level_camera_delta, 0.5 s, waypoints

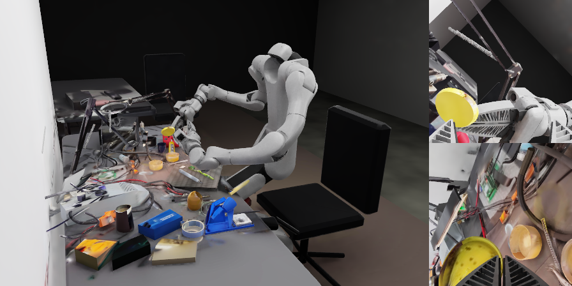R -233 668 1986, -54 53 -65, 19 83 52, 3. L -164 609 1873, -32 -14 94, 70 -70 14, 92. Camera 826, 0 34 94, 100 0 0

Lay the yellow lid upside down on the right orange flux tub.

R558458476421536464497 L496493513509499499504
